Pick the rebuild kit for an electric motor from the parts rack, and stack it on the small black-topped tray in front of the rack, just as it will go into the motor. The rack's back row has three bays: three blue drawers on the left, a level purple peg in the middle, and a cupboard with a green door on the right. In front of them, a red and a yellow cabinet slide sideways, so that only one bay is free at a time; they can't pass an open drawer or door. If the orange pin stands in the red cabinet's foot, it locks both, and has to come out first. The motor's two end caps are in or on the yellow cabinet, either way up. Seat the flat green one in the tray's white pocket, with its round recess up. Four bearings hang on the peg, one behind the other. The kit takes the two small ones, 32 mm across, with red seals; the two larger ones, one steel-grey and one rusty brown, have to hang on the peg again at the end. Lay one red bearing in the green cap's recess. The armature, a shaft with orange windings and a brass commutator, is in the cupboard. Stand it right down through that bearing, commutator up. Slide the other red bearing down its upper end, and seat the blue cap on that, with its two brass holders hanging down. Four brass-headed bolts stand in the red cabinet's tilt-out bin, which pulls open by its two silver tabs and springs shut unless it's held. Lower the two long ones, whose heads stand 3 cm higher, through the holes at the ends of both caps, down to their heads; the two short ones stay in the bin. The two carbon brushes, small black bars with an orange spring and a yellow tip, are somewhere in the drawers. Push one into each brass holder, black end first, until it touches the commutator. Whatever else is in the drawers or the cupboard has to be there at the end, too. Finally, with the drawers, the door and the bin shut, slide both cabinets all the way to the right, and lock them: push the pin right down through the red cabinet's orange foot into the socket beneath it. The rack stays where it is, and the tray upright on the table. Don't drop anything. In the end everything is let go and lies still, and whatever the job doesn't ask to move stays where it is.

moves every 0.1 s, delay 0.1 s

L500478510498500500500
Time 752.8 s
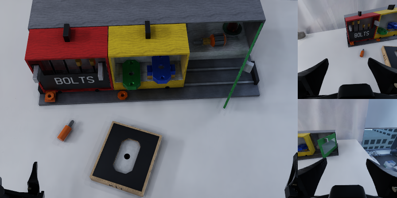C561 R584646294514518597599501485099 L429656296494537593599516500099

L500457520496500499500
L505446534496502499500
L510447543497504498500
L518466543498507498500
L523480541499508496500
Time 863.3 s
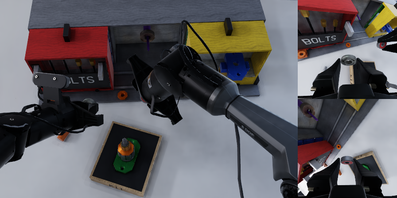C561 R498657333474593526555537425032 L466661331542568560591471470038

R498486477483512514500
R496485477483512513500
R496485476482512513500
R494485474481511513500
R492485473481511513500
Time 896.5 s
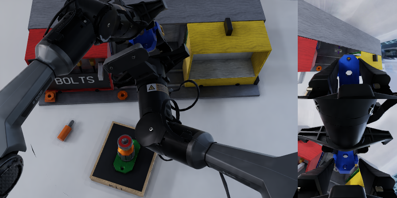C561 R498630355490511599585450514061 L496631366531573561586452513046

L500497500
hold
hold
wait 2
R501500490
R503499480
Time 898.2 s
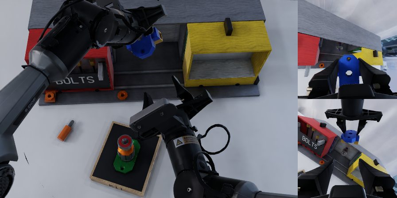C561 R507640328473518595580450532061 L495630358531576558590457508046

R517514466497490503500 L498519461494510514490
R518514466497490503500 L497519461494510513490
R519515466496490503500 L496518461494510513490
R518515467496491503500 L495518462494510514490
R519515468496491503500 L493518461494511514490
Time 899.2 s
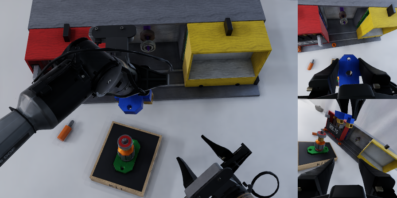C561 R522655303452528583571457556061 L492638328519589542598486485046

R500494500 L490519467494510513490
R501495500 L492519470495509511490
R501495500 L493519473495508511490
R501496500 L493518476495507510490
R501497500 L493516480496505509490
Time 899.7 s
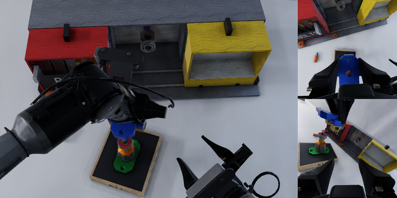C561 R522654303451527583571458556061 L490642318514592536597495474046

R501498501 L493514484496504508490
L493511489497503506490
L493510492497502505490
L494512494498501505490
L495515495498501505490
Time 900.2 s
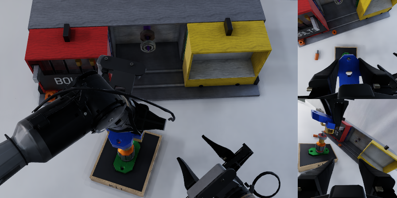C561 R522653303450526583571458556061 L490644315513593534596497472046

L496516495498501504490
L497517496498501504490
L497517497498500503490
L497515497498500503490
L497513497498500504490
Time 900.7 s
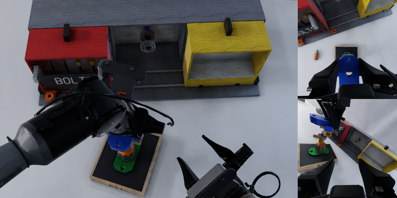C561 R522653303450526583572458556061 L489646314512593534596498471046

L497511497498500504490
L496510496497500504490
L496510496497500504490
L497510497497500504490
L497510497497500504490
L497509497498500503490
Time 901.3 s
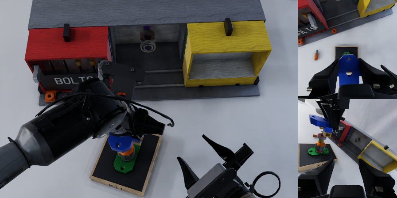C561 R522653303451526583572458556061 L489647314511593534596499471046

L497506497
L498503499
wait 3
L500502500
L501505500500501500490
L501512500
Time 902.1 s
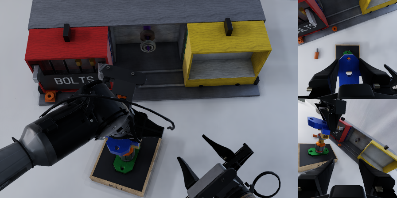C561 R522653303451526583572458556061 L488650313509594532596501471046

L502516501
L503512502
L503511502
L503509502
L503509502
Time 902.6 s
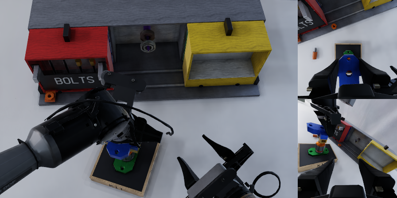C561 R522653303451526583572458556061 L488655313509594532596501471046

L503509502
L503508502
L503508501
L503508501
L501508500
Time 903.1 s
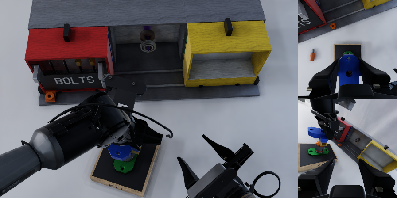C561 R522653303451526583572458556061 L489658314510594533596500470046

L500507499
L501502500
hold
hold
hold
hold
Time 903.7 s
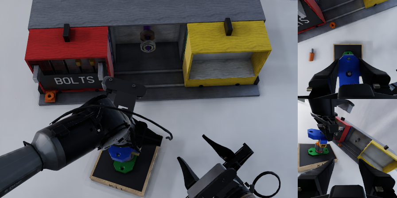C561 R522653303451526583572458556061 L488659314509594533596501470046

hold
hold
L501501500500500500517
L500501500500500500517
L500501500500500500511
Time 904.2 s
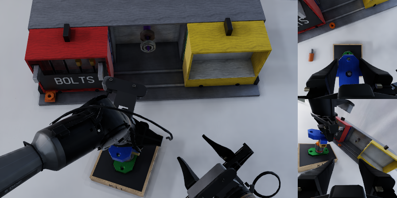C561 R522653303451526583572458556061 L489659314510594533595500470062

hold
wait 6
L498484494
L496468487
L490467502501499498500
L485471519502499495500
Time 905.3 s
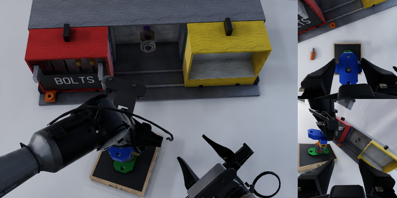C561 R522653303451526583572458556061 L487654312509594533596501471062

L482480533503499494500
L488486524502500495500
L488488525504500495492
L484489528505499494492
L479488534506499493488
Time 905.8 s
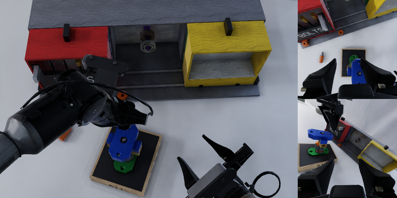C561 R522653303451526583572458556061 L480650323513593536596497473055

L484490526505500495492
L482488524506500496485
L478486525507499496485
L472484529509498495487
L479486522508498496493
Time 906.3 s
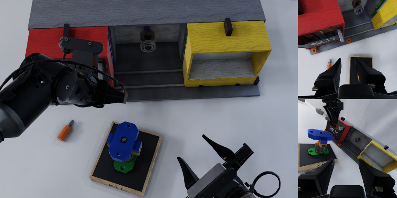C561 R522653303451526583572458556061 L470648334516589542597494476031

L478484519509498497485
L473483519509497498485
L467481521511497498488
L476484515508498498495
L477485518508498499492
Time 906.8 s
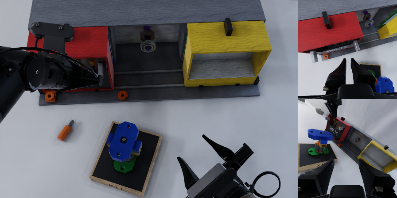C561 R522653303451526583572458556061 L458644342515584552598495480009

L475485522508497500493
L477485522508497500500
L479488529508497501500
L481491535507497501500
L484493532506498501500
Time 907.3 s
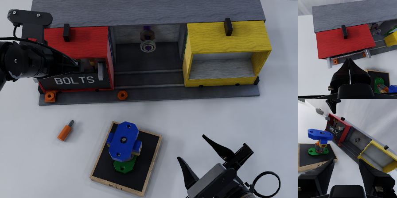C561 R522653303451526583572458556061 L449641351511580558599498484000

L488496533505498501500
L491498534504498500500
L495500534504498500500
L496502532504498500500
L498503530504499501500
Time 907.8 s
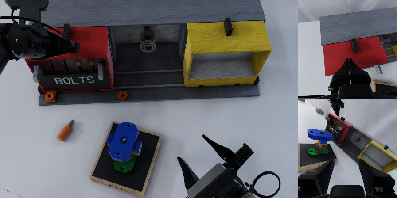C561 R522653303451526583572458556061 L446643363509579561599500486000

L498503529504499501500
L498499521504499500500
L499496512503499500500
L512494507
L525494506
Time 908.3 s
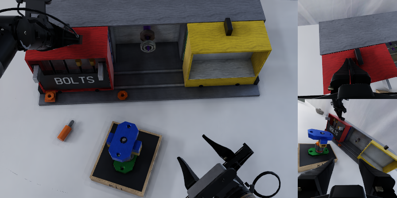C561 R522653303451526583572458556061 L446645370507577563599501488000

L538495505
L544495505
L538495504
L541495503
L543495503501501498500
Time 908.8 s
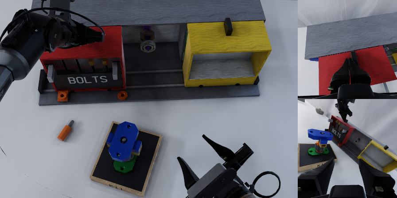C561 R522653303451526583572458556061 L459645371506577563599503488000

L543495503
L545495503
L547495503
L544495503
L545495503501500497500
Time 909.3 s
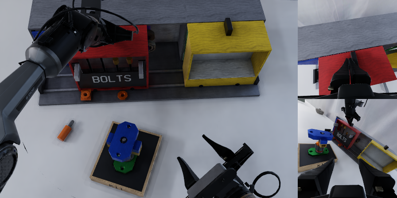C561 R522653303451526583572458556061 L475645372506577563599503488000

L547495503
L544495502
L545495502
L542495501
L539495501
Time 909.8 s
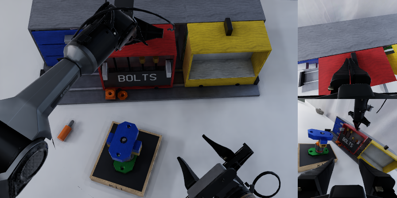C561 R522653303451526583572458556061 L491645373506577563599502489000

L532495500
L521495500
L511496500
L506493498502502497500
L502491496502502497500
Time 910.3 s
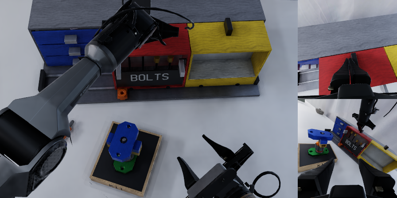C561 R522653303451526583572458556061 L496645374504577563599503490000

L499490495502502497500
L499489496502502497500
L498488496502502498500
L496487497502501498500
L493487497
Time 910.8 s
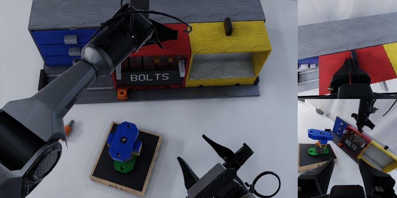C561 R522653303451526583572458556061 L496645372506577563599502488000

L492487497
L491487498
L494488499
L497489500
L499490500
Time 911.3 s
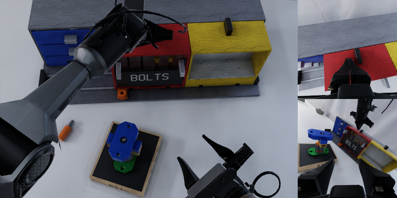C561 R522653303451526583572458556061 L493644371506577563599502488000

L499490500
L499490500
L499490500
L499491500
L500494500
L500498500
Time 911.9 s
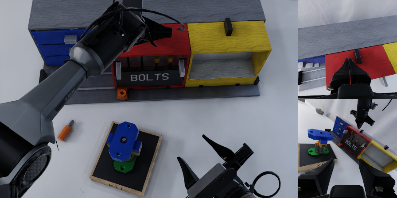C561 R522653303451526583572458556061 L493641371508576564599501488000

hold
hold
R485496500494499503500 L498491495502502501500
R471492499488497507500 L497483491504503502500
R472493499488497507500 L497484491504503502500
R470494499487496507500 L496489500508506504500
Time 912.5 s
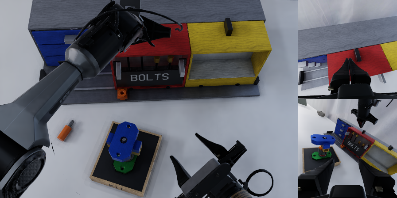C561 R515651303447529580573467560061 L492637369509575566599501486000

R466493500486495508500 L495495508512510507500
R469493500487495507500 L496499510512510507500
R465496501487493506493 L496499511513510507507
R461497503486491506493 L496498512514511507507
R465498503487492505500 L498498510512510506506
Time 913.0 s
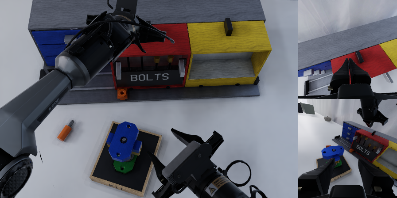C561 R502647304438535570571486569055 L490637372513564575596511474004

R464500506486492504495 L498498510514512506506
R463502509484492502495 L497498510516515506506
R469503510485493500495 L497499509517517506507
R478504508488495498500 L498499507517519506505
R487505507490497497500 L499500503515520505507
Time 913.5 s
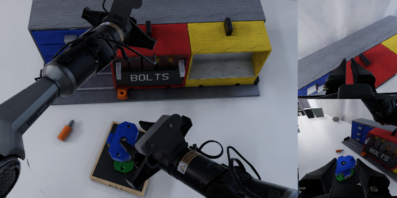C561 R489646308430544557564503576048 L488637376526550583588523459013

R491505508491498496500 L499499500515521505505
R494504510491499496500 L498499496513521504506
R496503512491500495500 L498500492510521504500
R500503513492503494493 L498501484508522503507
R501503512492502494493 L497501477507524504505
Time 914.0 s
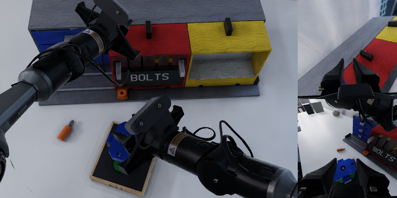C561 R487646312432553551564509576044 L486637374548537580571537440024

R502503509495504494500 L498501482504516502500
R505503514495508492500 L497501477503516502500
R509503520494511491500 L496502470502517503500
R515502526493514490493 L495503462502518505505
R519503529493516489493 L496504458502517506505
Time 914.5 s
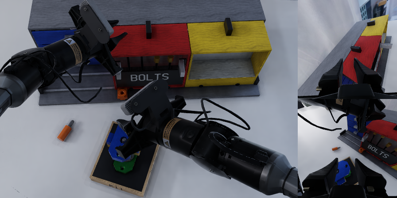C561 R490646319443563553573508568038 L484636364565534568552544427028

R523503531492519490492 L497508458501516506500
R526504532492521490495 L498513459501516506500
R528504532491522490495 L498522463500515506500
R529504530491522490500 L499529467500515507500
R531505529490521491500 L499535478500513506500
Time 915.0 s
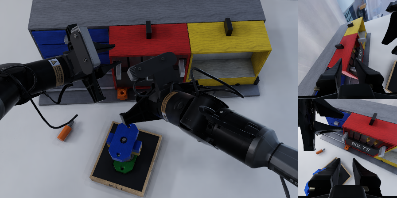C561 R500645332467574559589504544028 L483641348576538553532548419030

R533506527489521492500 L499539487500512505500
R534507527487520493500 L500530494499507503500
R534509525486520494500 L500521497498503502500
R534511524484519495500 L500512499
R534513524483518496500 L500509500
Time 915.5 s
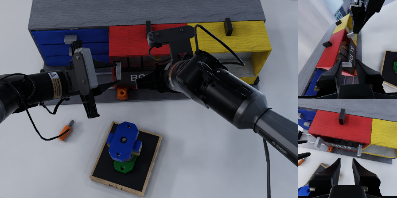C561 R513647344491584553598500517028 L482648344579540546521552418030

R524511515487512497500 L500509500
R512508505492506498500 L500509500
R502505499495501499500 L500508500
R498510501 L500505499
R498517505 L500503499
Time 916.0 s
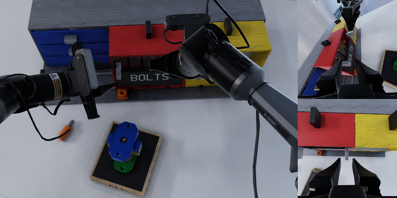C561 R519649348498589545600500506028 L482650344579541545521551416030

R499523508
R498526510
R498520507
R499512503
R499506501
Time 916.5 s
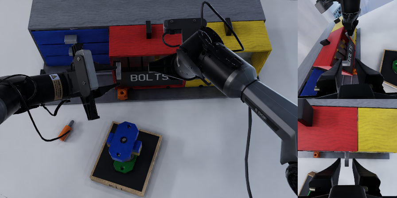C561 R519656351498590544600499506028 L482650344579541545521550416030

R499504500
R499505499499500500492
R499504499499500500492
R499504499499500500486
R499503499499500500487
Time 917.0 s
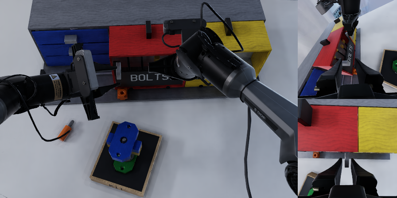C561 R519656351498590543600499506015 L482650344579541545521550416030

R500502499500500500490
R500501500500500500493
R500502500500499500495
R500501500500499499495
R500504494507499500491
R500506488513499501491
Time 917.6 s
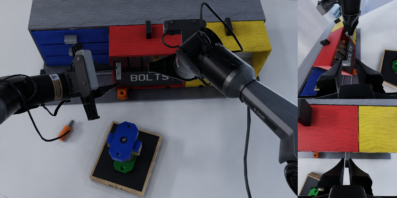C561 R519657351497589545600500506010 L482650344579541545521550416030

R500508485518499501491
R500509485519499501491
R499507490513499500491
R499507491512499500491
R500508491511499500491
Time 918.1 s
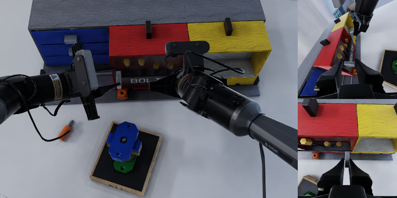C561 R519659346496577564600500506010 L482650344579541545521550416030

R500508491512500500491
R500506494508500500491
R500506495507500499491
R500506495508500499491
R500507494509500500491
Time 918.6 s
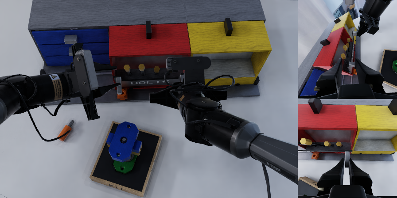C561 R520661343496568573600500506010 L482650344579541545521550416030

R500507494510500500491
R500506495508500500491
R500504497505500499491
R500502499
R499502499
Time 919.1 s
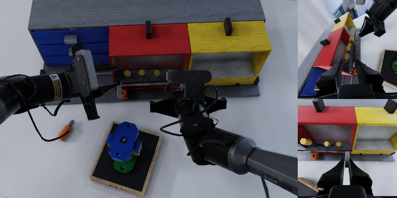C561 R520662342495561579600500506010 L482650344579541545521550416030

R499502500
hold
hold
hold
L506502504500499498500
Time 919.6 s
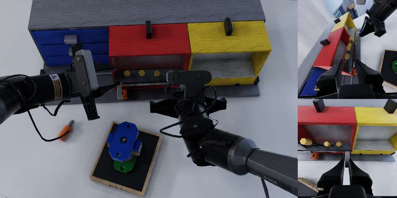C561 R520663342495560580600500506010 L482650344579541545521550416030

L511504507499499497500
L513505508499498497500
L512504509500498497500
L509502510501497498500
L507501510501497498500
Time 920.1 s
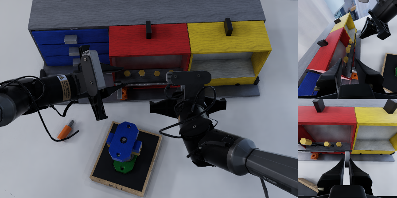C561 R520663342496560580600500505010 L487653345580538545525547416030

L506501510501497499500
L506501509501498499500
L505500508
L502499507500499499500
L499497507499499499500
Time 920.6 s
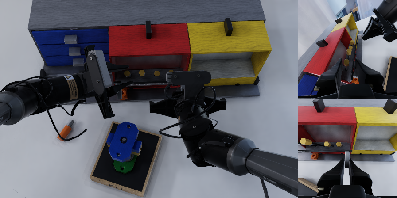C561 R520663342496560580600500505010 L489654347581537547528546416030

L499497506
L499497504
L499498503
L499498502
L499498502
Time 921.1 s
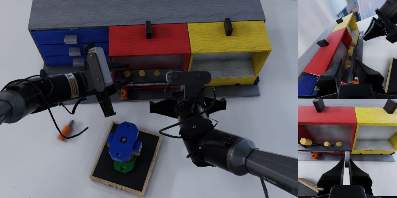C561 R520663342496560580600500505010 L489654348581536547529545416030

L499498503
L499498502
hold
hold
hold
L499500501500500501492
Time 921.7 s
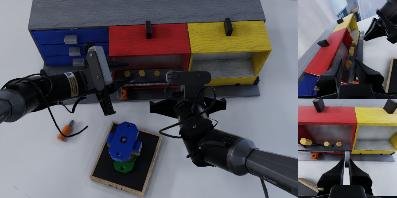C561 R520663342496560580600500505010 L489653349581536547529545415030

L500500500500500501492
L500500500500500500485
L500500500500500500486
L500500500500500500489
L500500500500500500491
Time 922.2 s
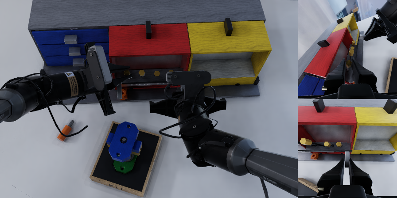C561 R520663342496560580600500505010 L489653349581537546528545415014

L500500500500500500495
L500500500500500500495
L502498501498498503495
L505496502497497505490
L505491498497498504490
